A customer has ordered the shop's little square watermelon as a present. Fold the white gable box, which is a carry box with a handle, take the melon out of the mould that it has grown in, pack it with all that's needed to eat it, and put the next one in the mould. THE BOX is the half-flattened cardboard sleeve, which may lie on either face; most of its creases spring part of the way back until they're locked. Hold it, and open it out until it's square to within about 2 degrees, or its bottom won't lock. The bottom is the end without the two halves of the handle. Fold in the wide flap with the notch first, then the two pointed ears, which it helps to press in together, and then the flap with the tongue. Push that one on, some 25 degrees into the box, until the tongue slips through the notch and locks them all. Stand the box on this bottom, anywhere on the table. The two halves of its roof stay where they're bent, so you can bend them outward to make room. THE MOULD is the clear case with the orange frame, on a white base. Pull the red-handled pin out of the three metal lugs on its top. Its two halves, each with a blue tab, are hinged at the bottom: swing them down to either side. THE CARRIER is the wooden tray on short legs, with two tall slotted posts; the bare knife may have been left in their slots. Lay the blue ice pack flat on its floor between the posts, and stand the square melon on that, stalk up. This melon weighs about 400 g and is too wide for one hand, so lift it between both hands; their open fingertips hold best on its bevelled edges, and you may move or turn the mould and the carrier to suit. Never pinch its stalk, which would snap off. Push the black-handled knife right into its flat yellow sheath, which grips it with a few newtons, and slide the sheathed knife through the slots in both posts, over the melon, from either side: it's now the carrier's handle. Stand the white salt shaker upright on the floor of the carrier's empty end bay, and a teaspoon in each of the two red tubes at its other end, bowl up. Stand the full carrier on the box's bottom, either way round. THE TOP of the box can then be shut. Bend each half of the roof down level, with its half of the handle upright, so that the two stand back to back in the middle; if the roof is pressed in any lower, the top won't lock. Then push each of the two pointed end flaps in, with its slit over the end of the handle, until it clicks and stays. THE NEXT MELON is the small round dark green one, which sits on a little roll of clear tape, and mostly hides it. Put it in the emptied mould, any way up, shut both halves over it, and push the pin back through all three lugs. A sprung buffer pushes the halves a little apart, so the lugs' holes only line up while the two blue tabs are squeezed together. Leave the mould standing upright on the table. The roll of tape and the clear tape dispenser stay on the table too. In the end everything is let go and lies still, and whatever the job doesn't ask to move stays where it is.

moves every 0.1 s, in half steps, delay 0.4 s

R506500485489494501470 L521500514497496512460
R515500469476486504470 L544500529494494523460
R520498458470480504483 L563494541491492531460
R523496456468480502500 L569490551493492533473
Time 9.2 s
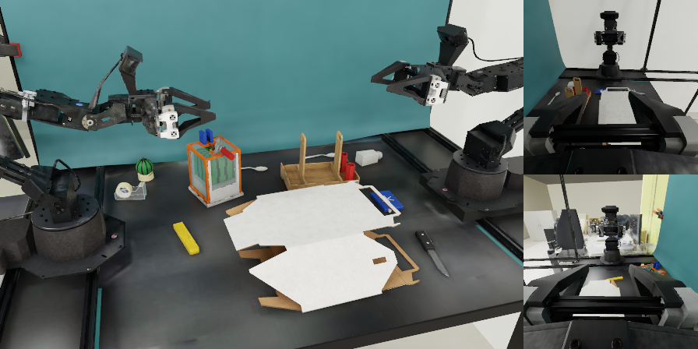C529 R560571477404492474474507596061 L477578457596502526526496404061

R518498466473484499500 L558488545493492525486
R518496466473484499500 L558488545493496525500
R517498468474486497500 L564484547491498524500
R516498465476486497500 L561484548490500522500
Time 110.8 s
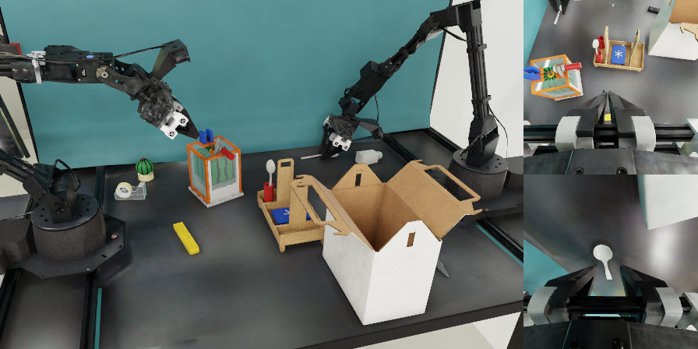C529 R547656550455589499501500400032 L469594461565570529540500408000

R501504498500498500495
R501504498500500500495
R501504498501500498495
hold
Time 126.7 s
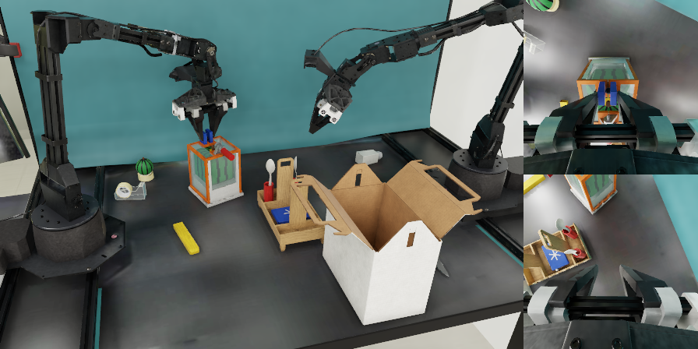C529 R529612509447585507517503599032 L464621510496600502582502557026

L566484508505468495490
L569484505505468495490
L569482505504468495490
L568480502504466495490
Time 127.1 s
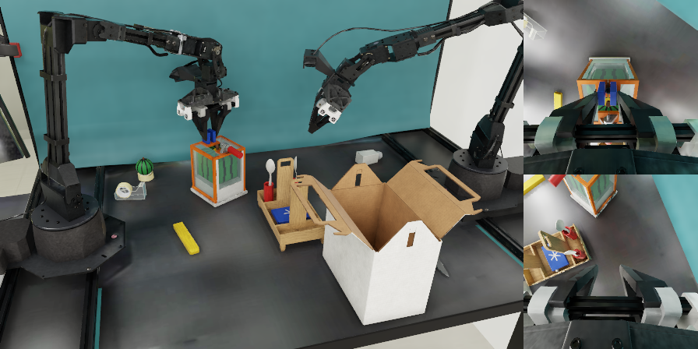C529 R528612509447585507517503599032 L468620509494600499570505572026

L567480504504466495490
L569478505506468493490
L567478504506468493490
L563476503504470493490
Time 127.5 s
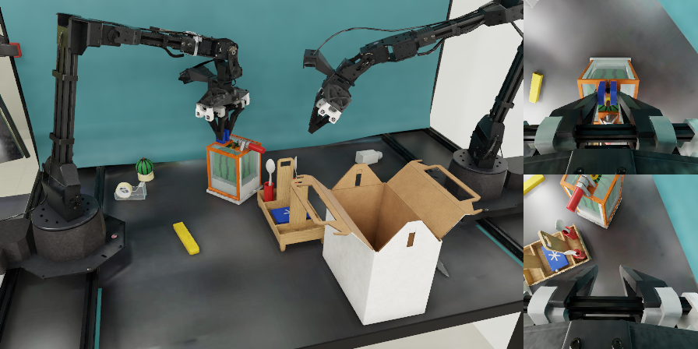C529 R528612509447585507517503599032 L477620510493600498551505586026

L559476504504474495490
L551478502504480495490
L546478500504484493490
L537482500504488493490
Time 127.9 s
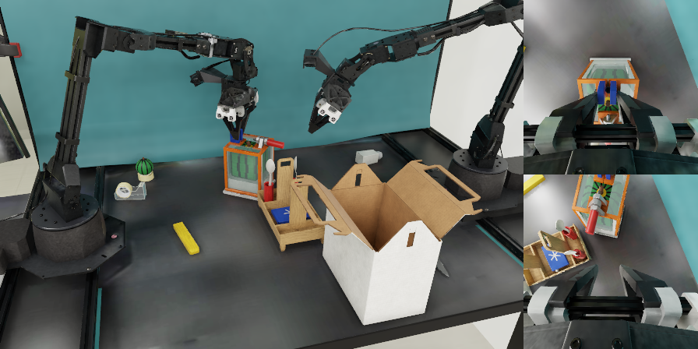C529 R528612509447585507517503599032 L486620510493600498530504595026

L535482500506490493490
L530486498504494495490
L526490497504498495490
L522498496504500495490
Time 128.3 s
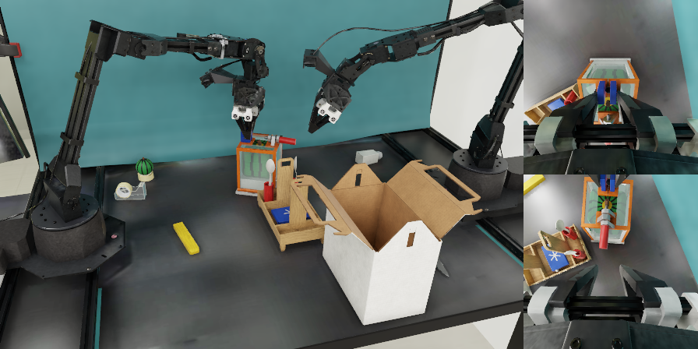C529 R528612509447585507517503599032 L491620511493600497518504598026

L520500495504502495490
L520500495504502495490
L518500495
L516498494
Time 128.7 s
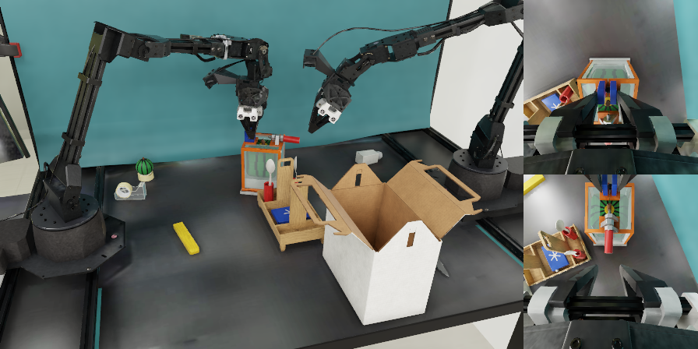C529 R528612509447585507517503599032 L493621511493600498514503599026

L515500492
L514500494
L514498494
L514500494
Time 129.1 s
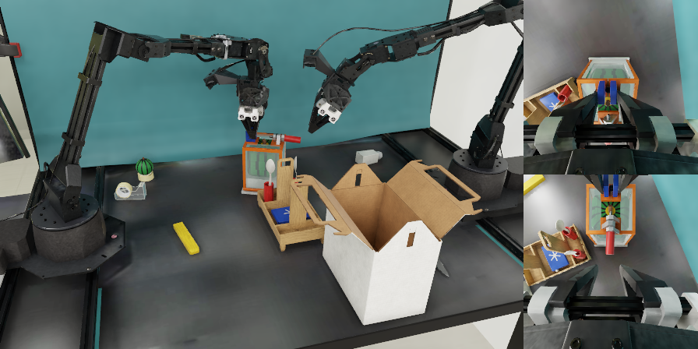C529 R528612509447585507517503599032 L494621511494600499514502599026

L514498494
R485512502 L514500494
R469520506 L514502494
R462528508 L515498492
R460530510 L514498494
R465530507 L514500494
R471528506 L514498494
R482516505 L514500494
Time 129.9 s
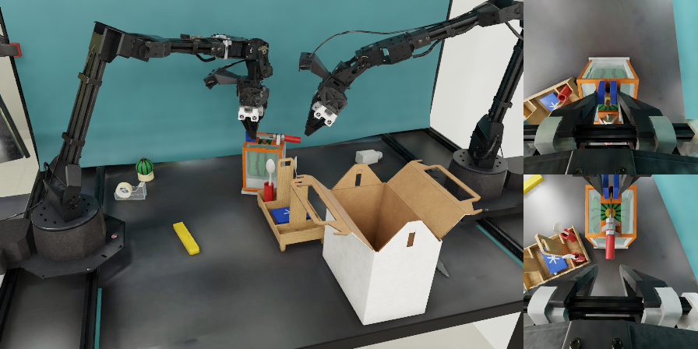C529 R525615510448585507517503599032 L494621511494600499514502599026

R492506506 L514498494
R497500503 L514500494
R497498503 L514498494
R497498503500500500468 L514500494
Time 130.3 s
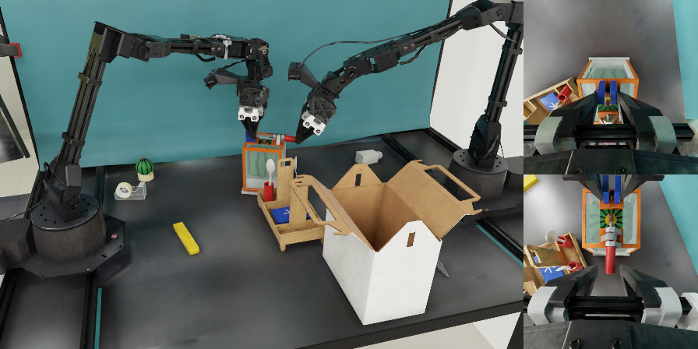C529 R520621510448585507517503599032 L494621511494600499514502599026

R497498503500500500468 L514498494
R499498504500500500482 L514500494
R498496499502500501486 L514498494
R498498499502500501486 L514498494
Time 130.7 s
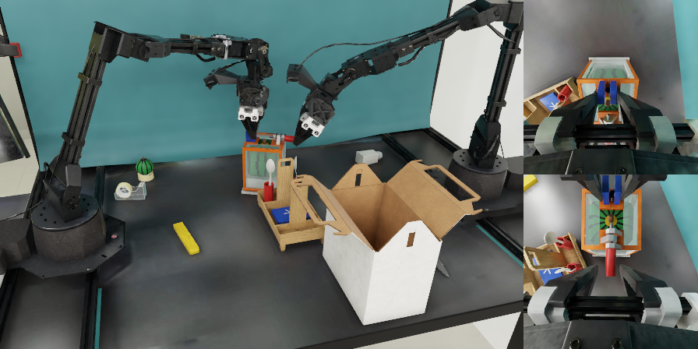C529 R520621511448585507517503599018 L494621511494600499514502599026

R500498500500500500486 L514500494
R519498497 L514500494
R540500492 L514498494
R559500490 L514498494
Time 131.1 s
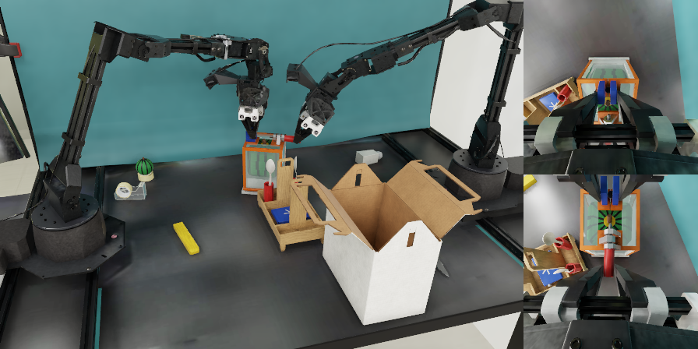C529 R520621511448585507517502599014 L494621511494600499514502599026

R567500490 L513500491
R563514512500506500490 L514498494
R557526533500512500490 L514500494
R551540556500518500490 L514498494
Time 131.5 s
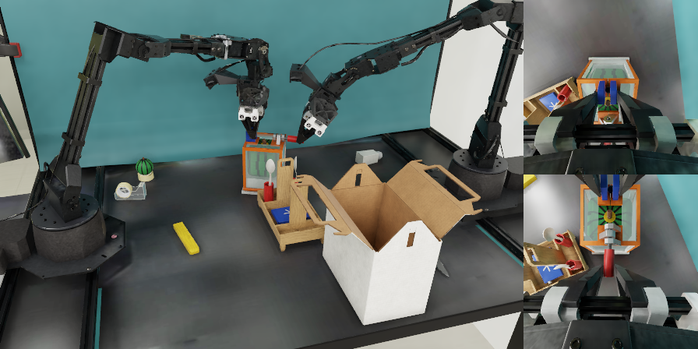C529 R524621510448585507517503598014 L494621511494600499514502599026

R544544566500520500490 L512498493
R539544569500522500490 L515502492
R529536545501514498490 L512498493
R531542544499514496490 L512498493
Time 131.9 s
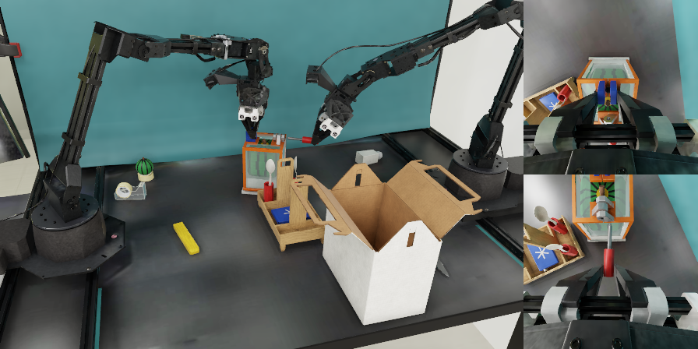C529 R533624515448585509522503597014 L494621511495600499514502599026

R535548552499516496490 L514498494
R540556563497522495490 L512498493
R533544547499516496490 L515498492
R533542545499516498490 L514498496501510498490
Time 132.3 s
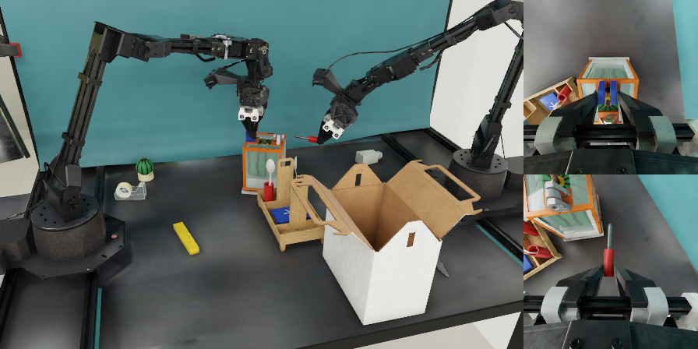C529 R537628524448584515532503595014 L494621511495600499514502599026

R536548548499516498490 L513500497500518500490
R541556561497520497490 L512500501500524500490
R535544545497516495490 L513500499500520500490
R532546540499516498490 L508500500499524502490
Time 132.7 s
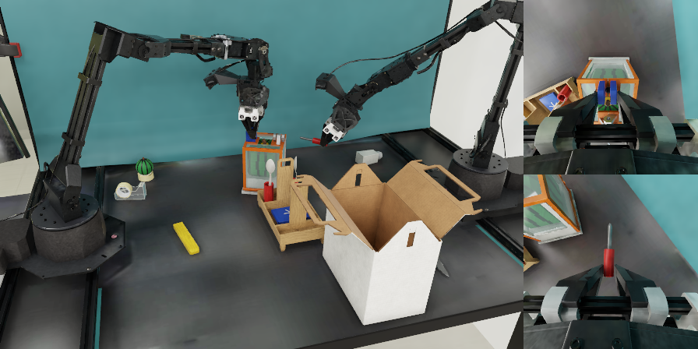C529 R541633534450584520541503591014 L494621511495600499514502599026

R534552543499516498490 L508500502499530502490
R535556545499516498490 L507498504499530502490
R531558531499512498490 L509500505499534502490
R521558512499506498490 L512500503499536502490
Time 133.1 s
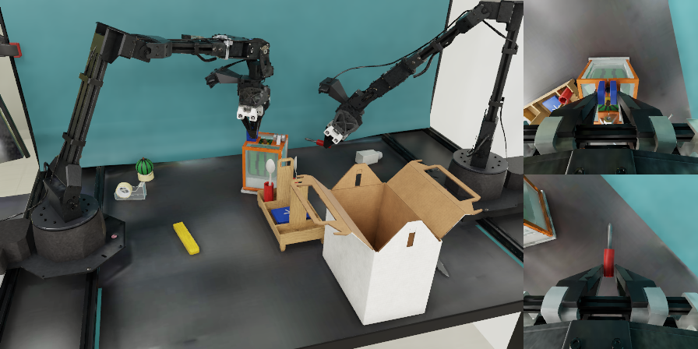C529 R545640543452584525550503586014 L494621512494600500523502597026

R517546499 L512498501500528500490
R516530494 L513500499500530500490
R516516494 L516498500502538501490
R514514494 L518498501502544501490
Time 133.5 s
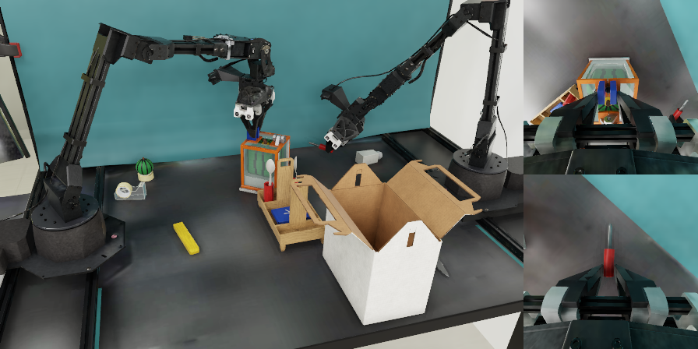C529 R548647551453583529557503582014 L494621514494600500539502592026

R516512494 L520498502501544502490
R514512494 L523498498500544500490
R514510494 L523500498500544500490
R512508495 L526498495500546500490
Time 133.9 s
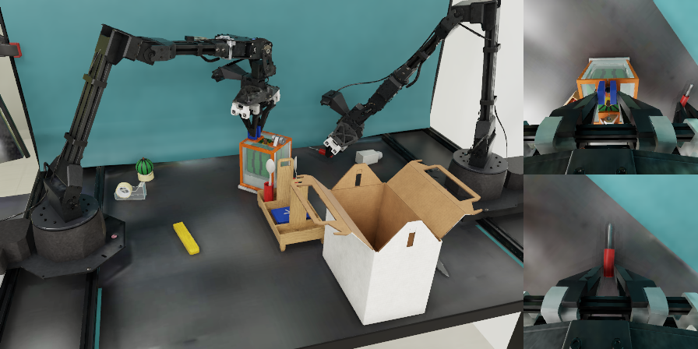C529 R548651551453583529557503582014 L495621516494600502558502582026

R507506498 L527498493502546501490
R502502499 L529500492502546501490
L529498492502546501490
L530496490500548500490
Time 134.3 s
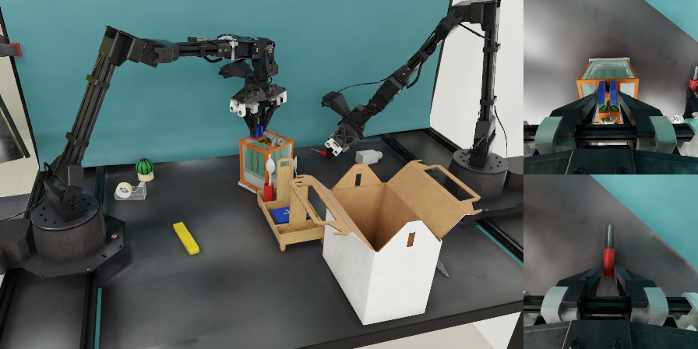C529 R549652551454584529557503582014 L496621518494600503574503568026

L530498488500546500490
L533498486500544500490
L532498484500540500490
L528498483500528500490
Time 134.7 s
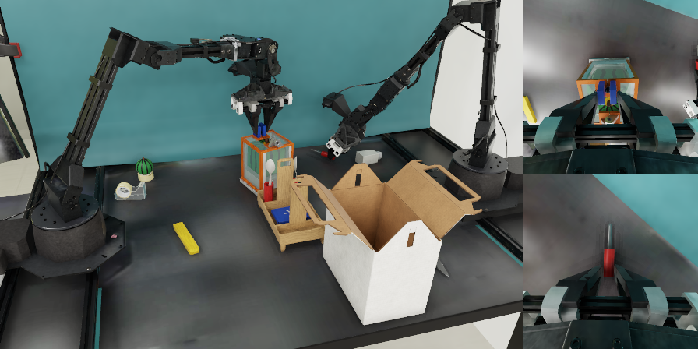C529 R550652551455584529557503582014 L498621520495600505589503545026

L524496482500518500490
L522496481500512500490
L519498483501510498490
L519498483501508498490
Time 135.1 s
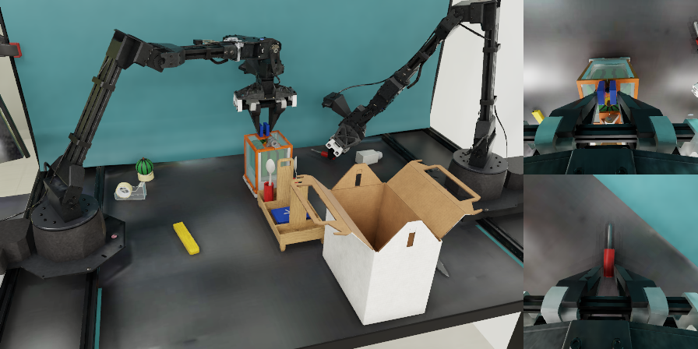C529 R550652551455584529558503582014 L500621521495600505596503527026

L518498482500508500490
L520498481500510500490
L519498483501508498490
L519496483501508498490
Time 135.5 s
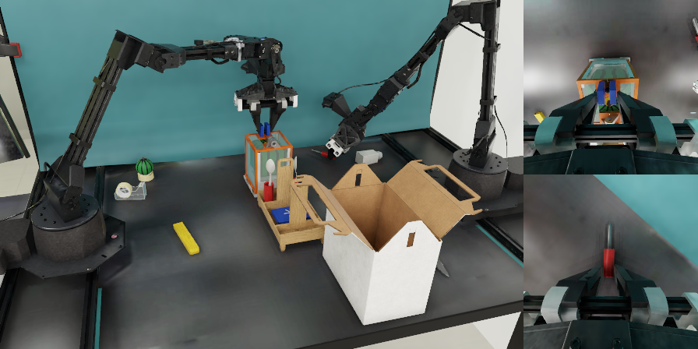C529 R550652551455584529557503582014 L500621521495600505596503526026

L515498483
L515498483
L515498483
L514498485
L515498483
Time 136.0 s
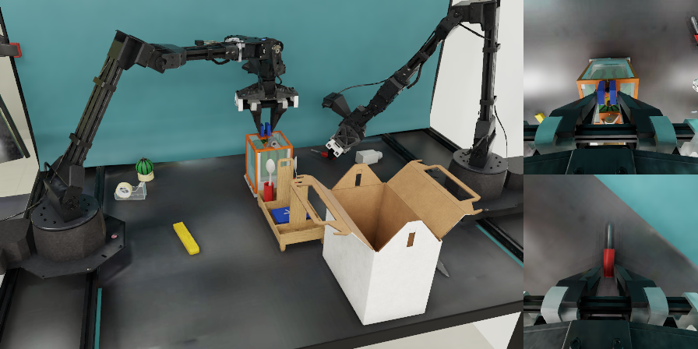C529 R550652551455584529558503582014 L501621521495600506597503524026

R502510499 L510498488
R504518499499500498490 L507500491500502500490
R502514501 L502500494
R499506502 L498502499500500500490
R500504500500502500517 L501500496500500500520
R500504500500502500517 L501500496500500500520
R500502500500502500514 L501500496500500500517
L496498501
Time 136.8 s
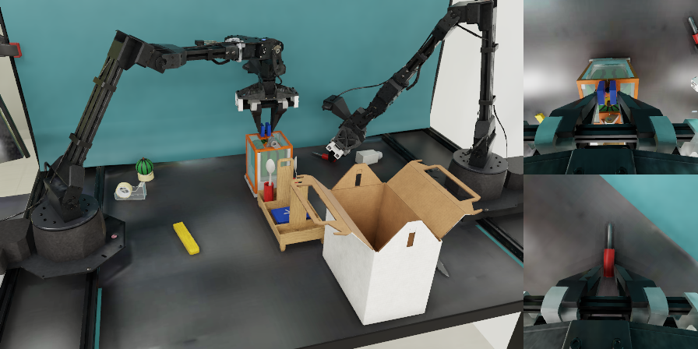C529 R551654550455585528558503582014 L501621521495600506597503524026

L492498506
L492498508
L492496506
R511482491 L492480506499494498500
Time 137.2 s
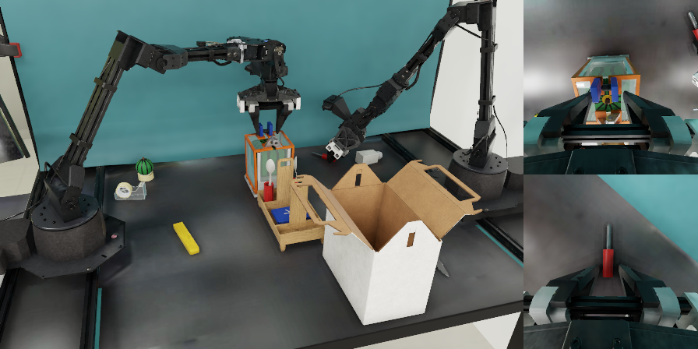C529 R551654551455585529558503581030 L502621520495600506597504523046

R521458483 L494462507497492495500
R510436472501490498500 L496452507497492495500
R488420470504482499500 L500446508500492494500
R480426469504480499500 L502450507500492492500
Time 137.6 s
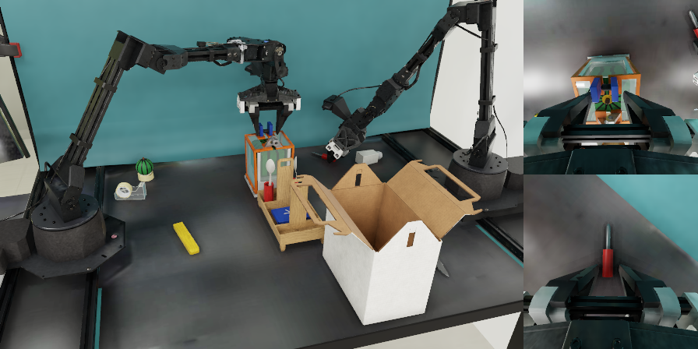C529 R551654550456585529558503581030 L501622520495600505597504523046

R459426470506474500500 L503462505502494492500
R447426473506470502500 L500470508504496495500
R443428474503470503500 L502476507504498495500
R441426473501470504469 L492476506504498495500
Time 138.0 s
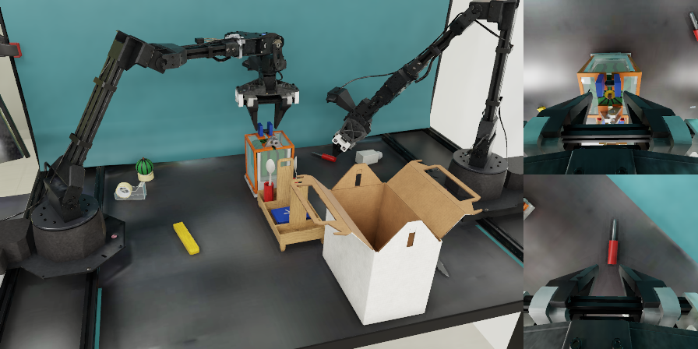C529 R552644545456587525552502585030 L501617520495600502596504526046

R438422470501470504469 L482478505504496495500
R444426472500472506483 L477480502504498495500
R444426470500470506500 L475484501
R441422467498468508500 L471486500
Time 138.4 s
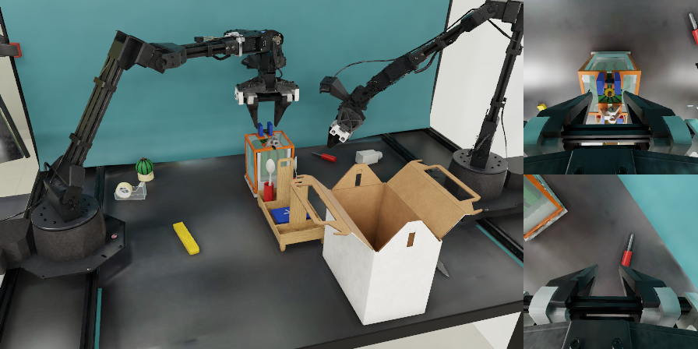C529 R545635540455587518535499594017 L501616520496600502596504527046

R445428472498472508500 L473486501
R450432471498472508500 L480486505
R455440477498474508500 L490488506
R459448476498478508500 L493490504
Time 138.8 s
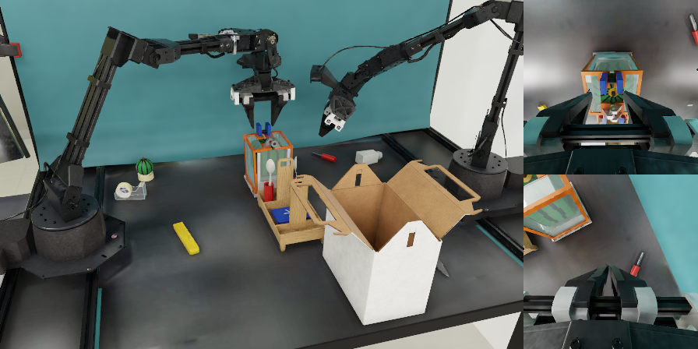C529 R536626535453588508518500598000 L498616519498600502596502528046

R464454480498482508500 L495486503
R471466486498486508500 L495488503
R474468489498488506500 L496486505
R476468489498490506500 L497488503
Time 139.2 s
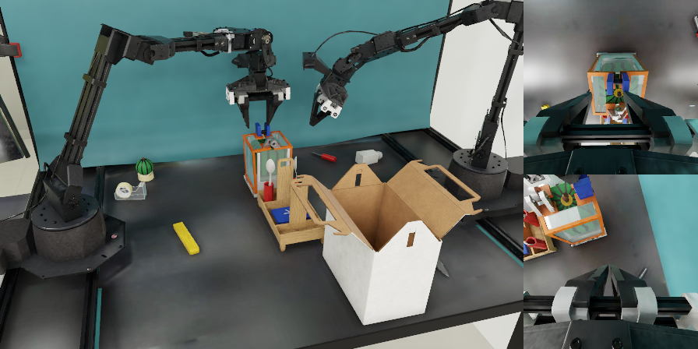C529 R530618531450587500503502600000 L496616519497600502596502528046

R476468489500490508500 L498492501
R477470487500488508500 L499496502
R477470487498488506500
R477470487498490506500
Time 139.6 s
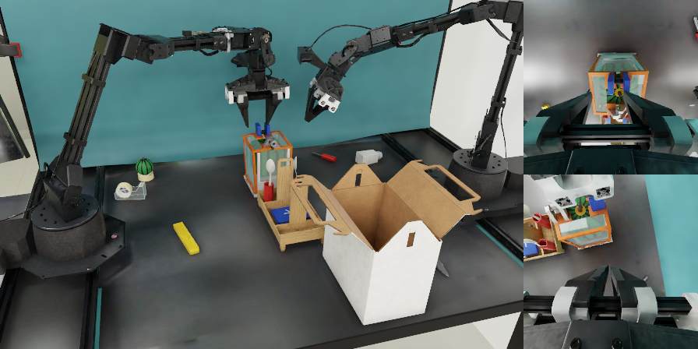C529 R527615530450586496496503600000 L495615519498600503596501528046

R479472488498492506500
R484478489498494506500
R486480492500496506500
R487482494500496506500
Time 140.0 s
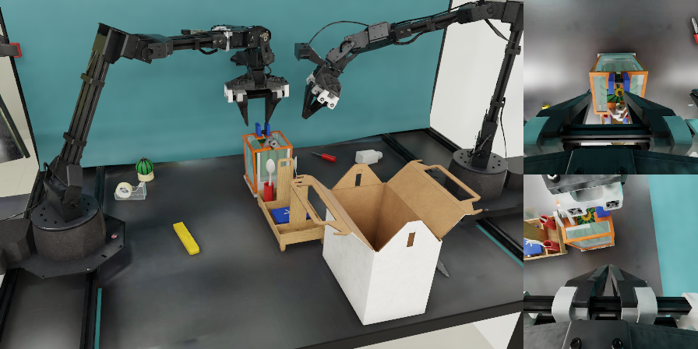C529 R526613529449586493491503600000 L495614519498600503596501528046

R487482494500496506500
R487482496500498506500
R491484495
R495490496
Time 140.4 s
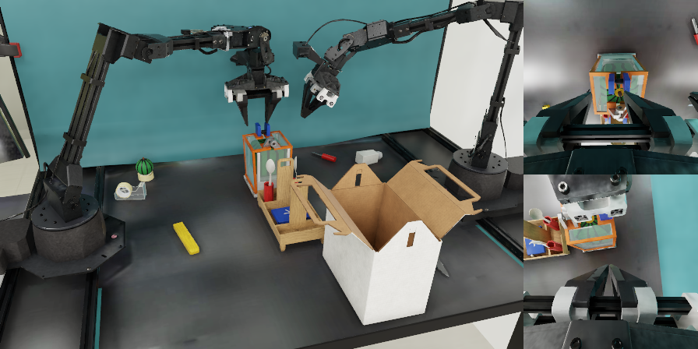C529 R525612528450586491489503599000 L495614519498600503596501528046

R497492497
R498494499
R498494501
hold
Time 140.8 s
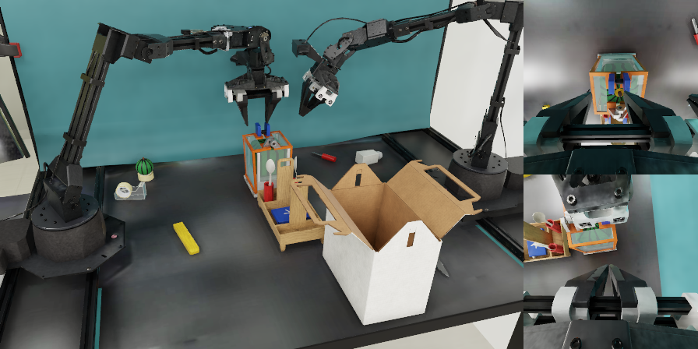C529 R523610527448585491488503599000 L495614519498600503596501528046

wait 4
L496506501
L490512499
L490520499
L490528497497498503500
L493528496
L493532496
L482518491
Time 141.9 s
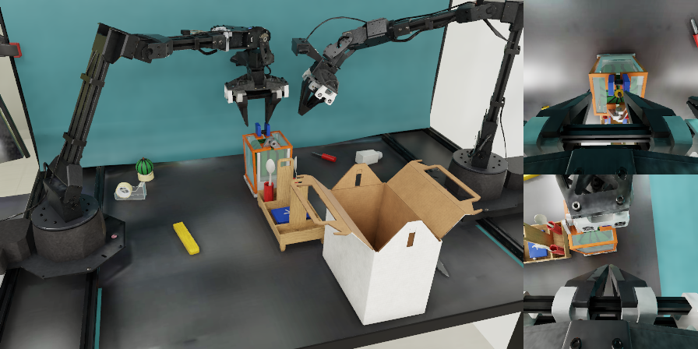C529 R523610527447585491488503599000 L495616520498600503596501528046

L470504489
L458494486499500502500
L452490485
R481502495 L448496485
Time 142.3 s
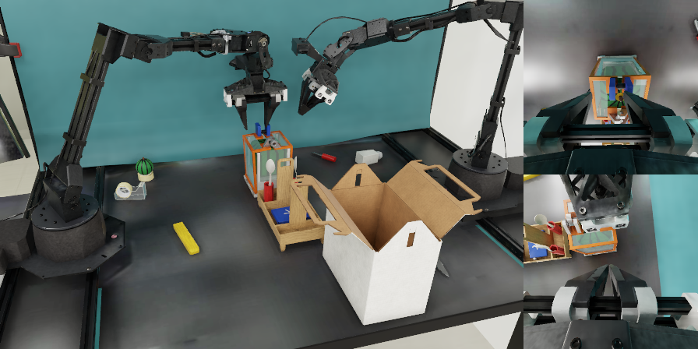C529 R523610527447585491488503599000 L494618520498600503596501528046

R460502489 L446500485
R437506480 L448508485
R425514479497498497500 L448510485
R442514484 L460510489
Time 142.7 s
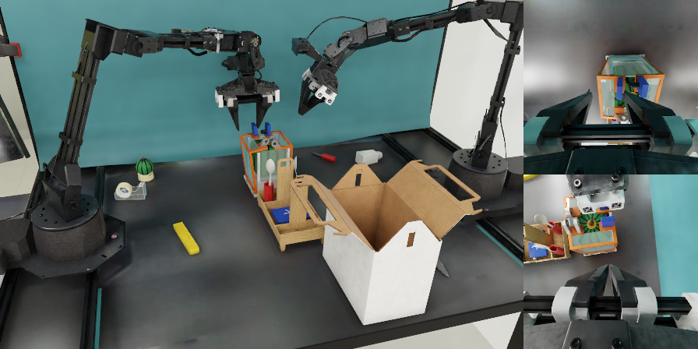C529 R522609527447584492488502599000 L487617518498600503596501528046

R442512486 L460512489
R433512485 L456518486
R446512487 L460516489
R445516482 L450524486
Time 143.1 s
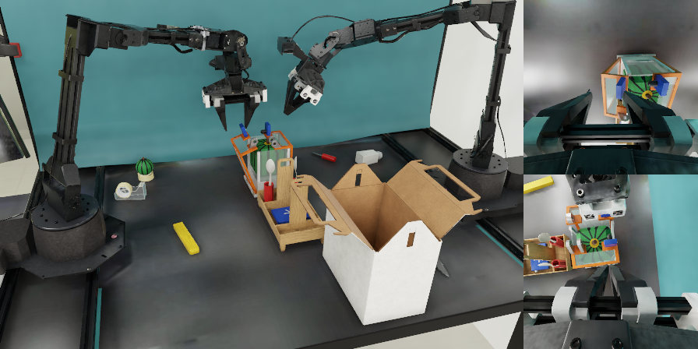C529 R511609523446584491486502599000 L480616516499600504596500528046

R440518485 L435534480
R453534489 L423546478
R475546493 L422554476
R491550502499500498500 L427562478
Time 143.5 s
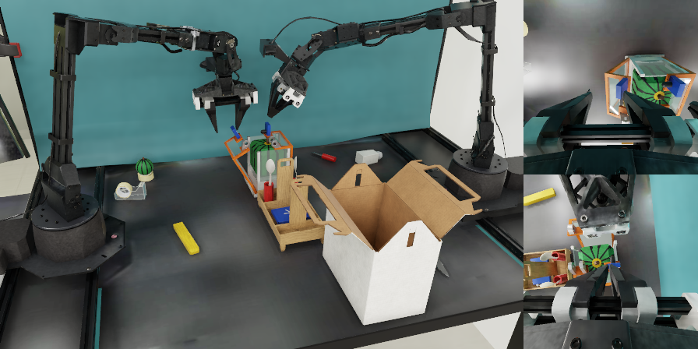C529 R502609521447584491486503599000 L475617514499600504596500528046

R499548502 L434566477
R504542501 L455552481
R517528505 L463550483
R524516509 L469550483
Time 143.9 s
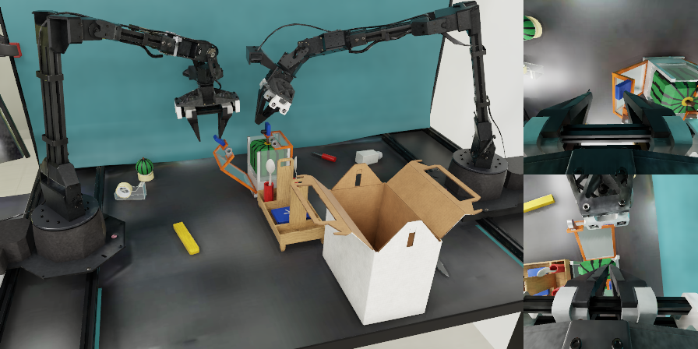C529 R495613519447584490486502599000 L464623512499600504596500528046

R528510510 L469552483
R525500513 L473544484
R525492515 L477540485
R525496515 L481536486
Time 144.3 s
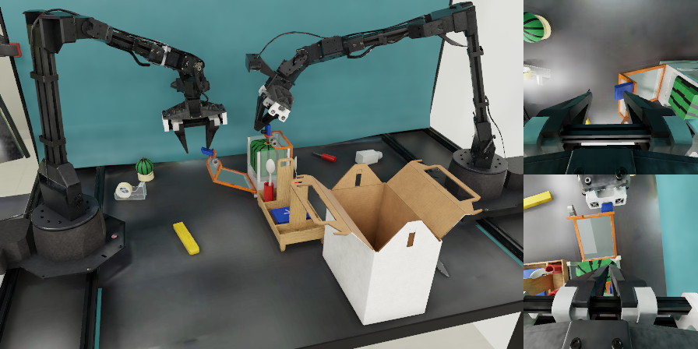C529 R496618518448585489485503599000 L457630510499600505596500528046

R524498517 L481536486
R522500517 L482534489
R522500517 L482534489
R524502517 L482538484495500505500
